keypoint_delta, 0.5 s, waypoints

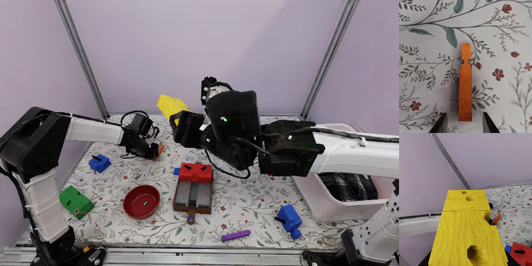R -39 268 361, -60 21 77, 75 50 44, 60. L -211 607 579, 17 86 48, 95 -2 -30, 40. Camera 649, 0 64 77, 100 1 0

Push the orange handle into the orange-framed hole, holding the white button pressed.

R500500500530520518470480482 L505517517498499502507499500
